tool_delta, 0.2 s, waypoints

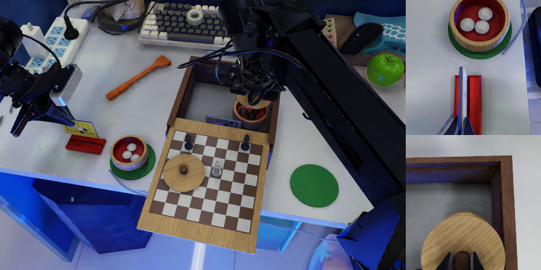R 99 474 442, 12 87 48, 97 0 -24, 13. L -258 523 405, 56 82 -10, -19 1 -98, 3. Camera 605, 0 82 58, 100 0 0

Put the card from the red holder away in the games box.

R502500498500501501487 L505502493500500500497
